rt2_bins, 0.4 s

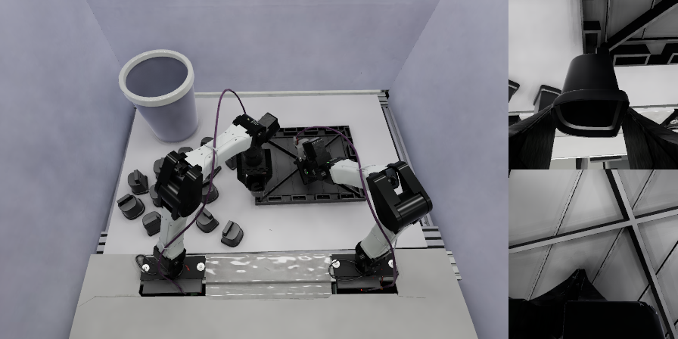R 326 -143 21, 50 25 -83, 45 -90 -1, 0. L 256 37 124, 0 -6 -100, 3 -100 6, 61. Camera -169 45 960, 49 0 -87, -2 -100 -1

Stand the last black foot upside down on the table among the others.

0 128 128 128 128 128 128 255 128 128 129 128 128 128 196
